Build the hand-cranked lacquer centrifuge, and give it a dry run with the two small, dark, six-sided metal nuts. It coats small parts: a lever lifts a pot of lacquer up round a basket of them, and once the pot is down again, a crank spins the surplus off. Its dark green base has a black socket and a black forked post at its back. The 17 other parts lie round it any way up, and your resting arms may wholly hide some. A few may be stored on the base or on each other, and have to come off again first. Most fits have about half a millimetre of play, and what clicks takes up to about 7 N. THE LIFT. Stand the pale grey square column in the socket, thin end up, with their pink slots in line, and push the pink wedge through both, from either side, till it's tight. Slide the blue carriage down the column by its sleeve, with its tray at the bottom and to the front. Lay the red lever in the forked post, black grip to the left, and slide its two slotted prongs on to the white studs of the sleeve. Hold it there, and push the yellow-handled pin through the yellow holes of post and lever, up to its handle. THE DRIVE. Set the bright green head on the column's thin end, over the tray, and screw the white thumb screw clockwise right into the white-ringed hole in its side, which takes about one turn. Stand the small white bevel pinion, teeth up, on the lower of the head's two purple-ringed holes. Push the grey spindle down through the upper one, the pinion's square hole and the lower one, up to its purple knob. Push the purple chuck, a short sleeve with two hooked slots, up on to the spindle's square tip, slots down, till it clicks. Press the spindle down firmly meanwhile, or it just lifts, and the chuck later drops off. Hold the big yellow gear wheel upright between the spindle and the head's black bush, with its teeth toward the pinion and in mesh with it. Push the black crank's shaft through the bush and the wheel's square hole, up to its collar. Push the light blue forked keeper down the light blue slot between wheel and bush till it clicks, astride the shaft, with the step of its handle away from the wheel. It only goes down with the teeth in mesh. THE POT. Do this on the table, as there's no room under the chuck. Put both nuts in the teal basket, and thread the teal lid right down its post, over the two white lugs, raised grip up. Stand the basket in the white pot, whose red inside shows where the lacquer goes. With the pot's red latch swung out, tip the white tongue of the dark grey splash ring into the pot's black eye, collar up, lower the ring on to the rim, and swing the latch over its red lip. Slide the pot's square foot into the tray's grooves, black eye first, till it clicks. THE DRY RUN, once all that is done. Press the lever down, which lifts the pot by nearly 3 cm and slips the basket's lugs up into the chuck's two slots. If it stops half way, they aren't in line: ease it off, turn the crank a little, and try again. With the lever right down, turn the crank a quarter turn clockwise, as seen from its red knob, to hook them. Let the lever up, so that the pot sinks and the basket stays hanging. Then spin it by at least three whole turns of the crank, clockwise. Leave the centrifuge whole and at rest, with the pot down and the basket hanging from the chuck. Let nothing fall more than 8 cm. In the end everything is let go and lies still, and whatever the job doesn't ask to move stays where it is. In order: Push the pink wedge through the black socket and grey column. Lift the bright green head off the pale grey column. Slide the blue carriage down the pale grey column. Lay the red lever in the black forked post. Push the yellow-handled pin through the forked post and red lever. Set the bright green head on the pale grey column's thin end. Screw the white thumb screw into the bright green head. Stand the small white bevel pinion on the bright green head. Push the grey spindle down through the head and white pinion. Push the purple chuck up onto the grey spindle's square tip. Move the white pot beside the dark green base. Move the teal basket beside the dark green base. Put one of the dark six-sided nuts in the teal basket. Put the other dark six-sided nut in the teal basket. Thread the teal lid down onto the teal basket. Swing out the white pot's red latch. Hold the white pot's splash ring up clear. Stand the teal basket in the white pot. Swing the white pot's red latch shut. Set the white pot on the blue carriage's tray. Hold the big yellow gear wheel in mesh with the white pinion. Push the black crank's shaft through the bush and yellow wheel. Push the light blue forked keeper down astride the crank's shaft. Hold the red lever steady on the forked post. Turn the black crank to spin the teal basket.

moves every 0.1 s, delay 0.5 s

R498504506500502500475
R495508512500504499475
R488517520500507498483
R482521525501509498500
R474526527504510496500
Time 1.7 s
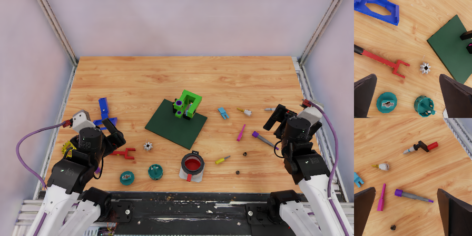C559 R591684357534539586590514458085 L438688347494557582587463532088

R469527527507512495500
R463529520510511493500
R460527515513511493500
R464524507515509494500
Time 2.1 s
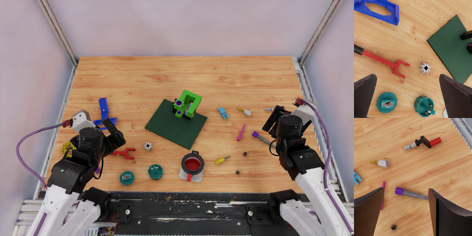C559 R586691361534544583590509458064 L438688347494557582587463532088

R468517503517508495500
R480516501515507498500
R489516501513506499500
R499512502510506501500
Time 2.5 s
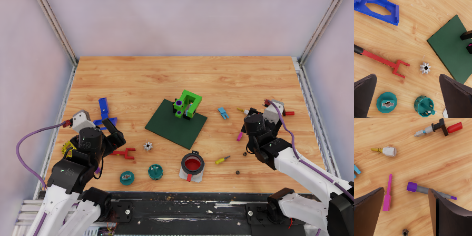C559 R570709367539544581591496458064 L438688347494557582587463532088

R502507503509506501500
R501499503508505502500
R501494503507504501500
R503493501506504501500
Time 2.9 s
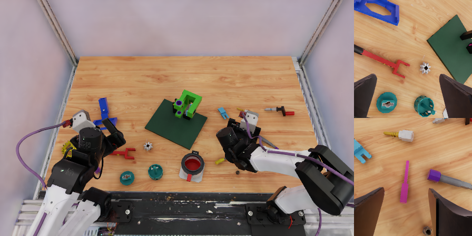C559 R562718366541537583590493458064 L438688347494557582587463532088

R504493501505504500500
R504494500504504499500
R504495499504504499500
R503496499503503499500
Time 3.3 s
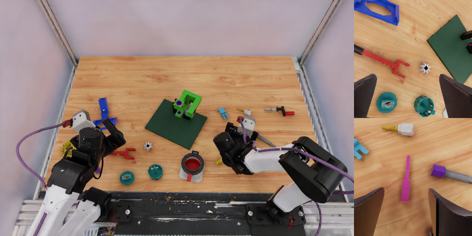C559 R561721366542535584590496456064 L438688347494557582587463532088

R502497500
R502499500
hold
hold
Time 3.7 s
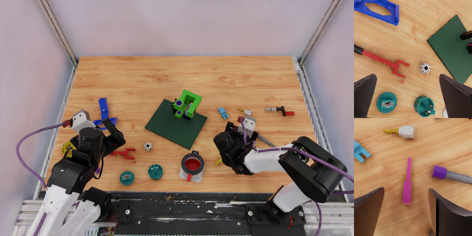C559 R562721367544533584589497455064 L438688347494557582587463532088

hold
hold
R500505501499500501482
R501509501499500501482
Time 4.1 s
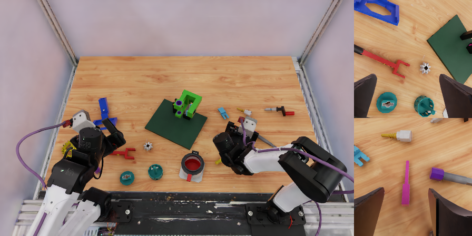C559 R562720367546531584588498453064 L438688347494557582587463532088

R500513502499500502486
R499515502499500503500
R497513503499499503500
R497512503500499504500
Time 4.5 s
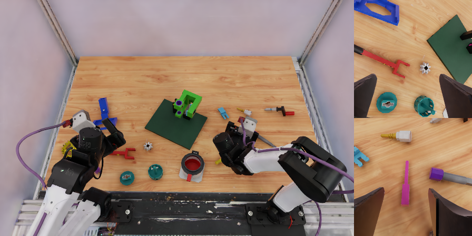C559 R562720367546531583588497453059 L438688347494557582587463532088

R498510503500499503500
R498511503500499503500
R497510503500499503500
R497510503500499503500
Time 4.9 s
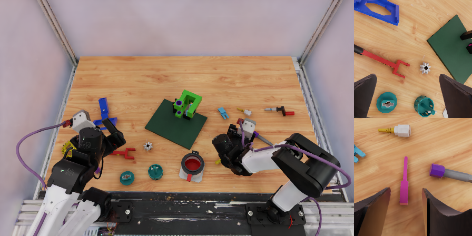C559 R563724366546532583588496452046 L438688347494557582587463532088

R498507503500499503500
R498505503500499503500
R498502502500499503500
R498502502499499503500
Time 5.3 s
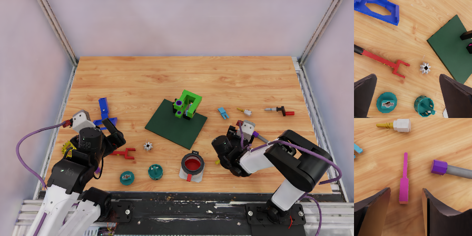C559 R562727366546532583588496452046 L438688347494557582587463532088

R499502501
R499502501
R499502501
R498502501
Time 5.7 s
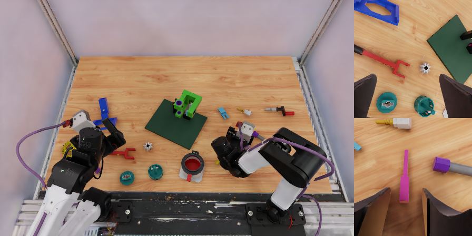C559 R562728367546531583588498452046 L438688347494557582587463532088

R498501500
hold
hold
R500499500500500499460
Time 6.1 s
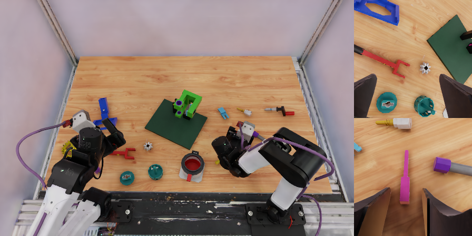C559 R562729367546532583588499452046 L438688347494557582587463532088

R500498500500500500460
R500498501501500500466
R500498501500500500487
R500499501500500500489
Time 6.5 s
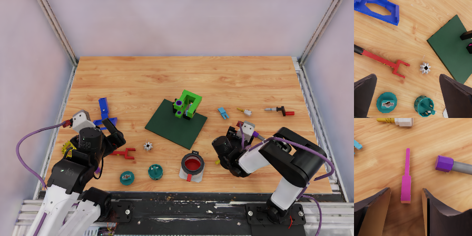C559 R562729367545534583588499453040 L438688347494557582587463532088

R500499501500500500489
R500499501501500500489
hold
hold
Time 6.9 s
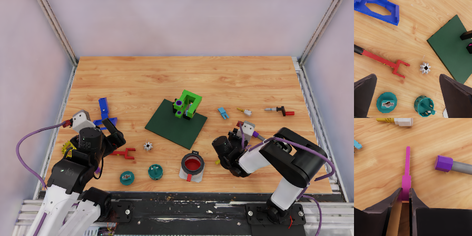C559 R562729367545534583588499453011 L438688347494557582587463532088

hold
hold
hold
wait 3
R501501499
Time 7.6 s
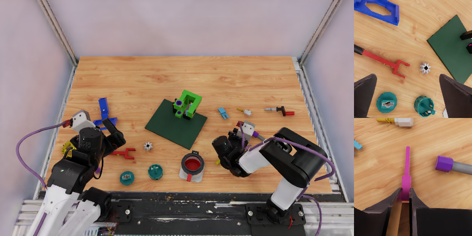C559 R562729367544533583588500453011 L438688347494557582587463532088

R501494497498500498490
R501487496497499497490
R492471503497496500490
R482457512499492505490
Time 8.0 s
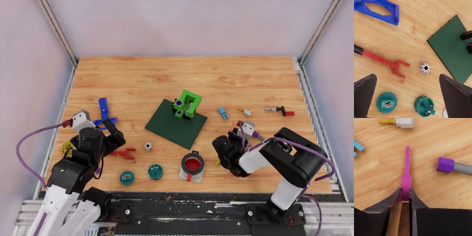C559 R562729367544533583588500453011 L438688347494557582587463532088

R464452530500483509490
R452453543501476512490
R446454550504470509490
R441449554508465508490
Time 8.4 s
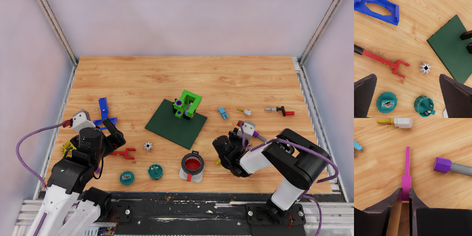C559 R562724367543533584589500454011 L438688347494557582587463532088

R441436553515463506490
R442427553520462504490
R444420546526460500490
R445415542530457496490
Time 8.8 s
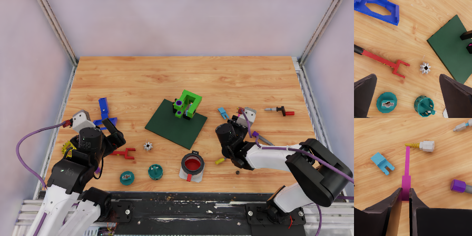C559 R552710379525535590595511470011 L438688347494557582587463532088

R453442530527455489490
R461469521524453484490
R471513504514454481490
R477543491506455481490
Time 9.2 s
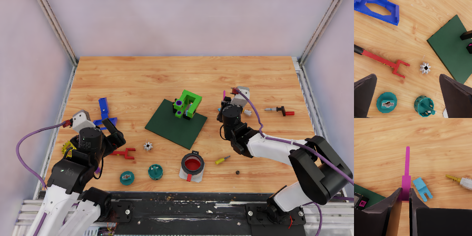C559 R540694393494521598599516502011 L438688347494557582587463532088

R482560474500457484490
R486568463497457486490
R489562456496459491490
R492553453497461496490
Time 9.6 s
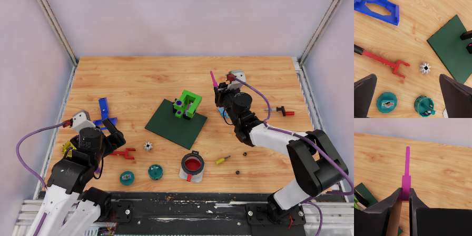C559 R535690401461511592592501539011 L438688347494557582587463532088

R492540453498464500490
R492532454498467503490
R483518470500475504490
R474508485501482504490
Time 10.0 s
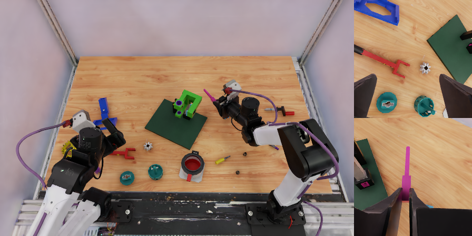C559 R536712394439526575577495564011 L438688347494557582587463532088

R470500495502487504490
R468494501503489504490
R474494501502491503490
R482494500501493503490
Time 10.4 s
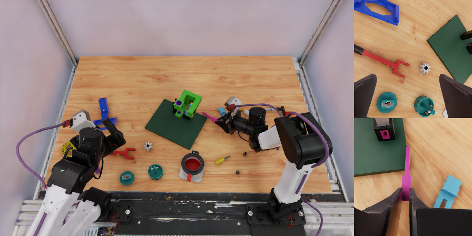C559 R538726382423531555558500581011 L438688347494557582587463532088

R488495499501495503490
R490495500501495503490
R490495500501495503490
R490495500500495503490
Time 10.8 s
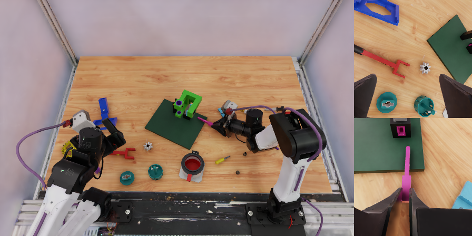C559 R532727381419530550552499585011 L438688347494557582587463532088

R491495500500496503490
R493495499500497502490
R496497498
R498498499
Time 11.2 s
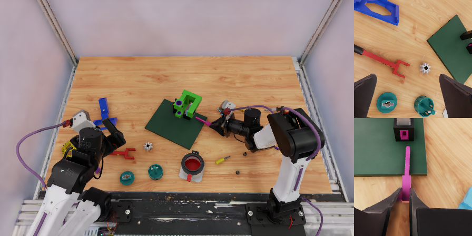C559 R531727381418530550552499586011 L438688347494557582587463532088

hold
hold
hold
R498499503
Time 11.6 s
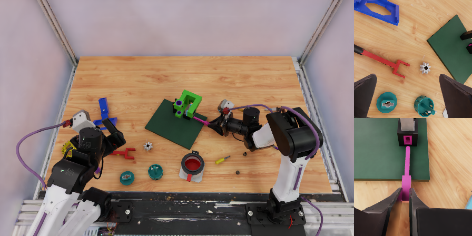C559 R529726381416528547549500587011 L438688347494557582587463532088

R496498505
R494498506501500499490
R497500504
R500504502
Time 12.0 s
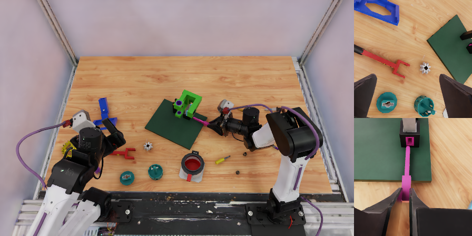C559 R528726381416527546548500588011 L438688347494557582587463532088

R502506500498502498490
R502506501498502498490
R502506501498502498490
R503506501498502498490
R503505501499502498490
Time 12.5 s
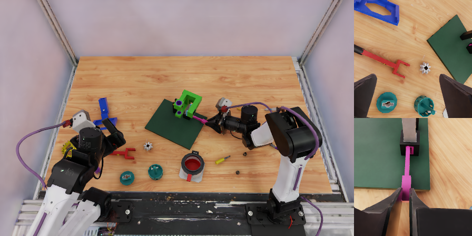C559 R527724382415526546547499588011 L438688347494557582587463532088

R502504501
R502503501
R501502500
hold
hold
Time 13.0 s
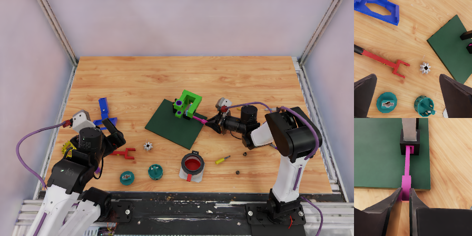C559 R527725382415527546548500588011 L438688347494557582587463532088

hold
hold
R499501500
R498501501
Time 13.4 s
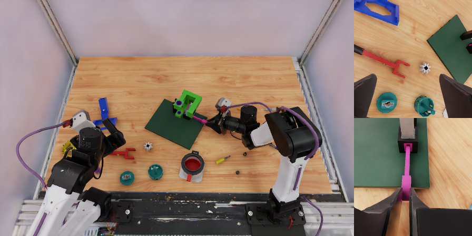C559 R527725383416528547549500587011 L438688347494557582587463532088

R497500502
R496499503
R496497504
R497496504
R498496503
R498496503
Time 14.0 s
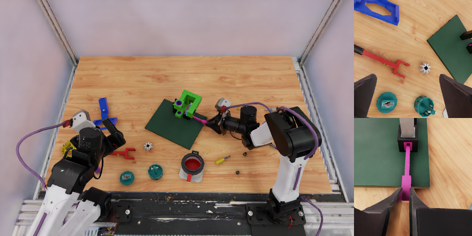C559 R527726382416529546548500587011 L438688347494557582587463532088

R498496503
R499496503
R499497502
R500498501
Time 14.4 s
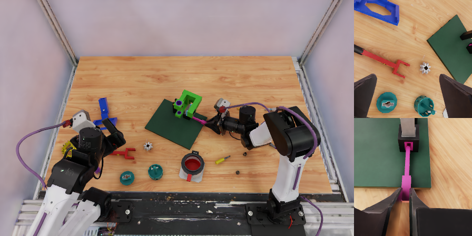C559 R526727382416529547549500587011 L438688347494557582587463532088

hold
hold
R495497502
R491495504501499501490
R487493506502499502490
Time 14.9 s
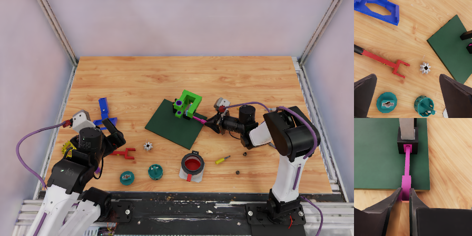C559 R526726383416528547548499587011 L438688347494557582587463532088

R486494507
R485493507
R484492508
R483492508
R482491509
R481491509501499503490
R481490509502499503490
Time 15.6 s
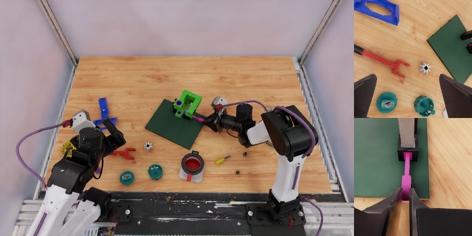C559 R522725385416528546548498588011 L438688347494557582587463532088

R481481509506498504490
R480472508511497506490
R486477506509497504490
R489482505507498503490
